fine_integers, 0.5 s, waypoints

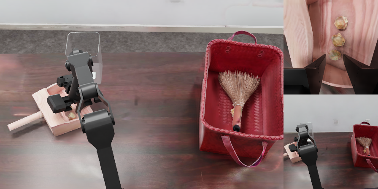R 423 58 37, -3 37 -93, 25 -90 -36, 36. Camera -287 37 1074, 55 -18 -81, -31 -95 0
42324,5828,3661,-27425,-3511,-205,3592

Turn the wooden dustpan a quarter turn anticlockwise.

42446,5751,8472,-28573,147,-89,5311
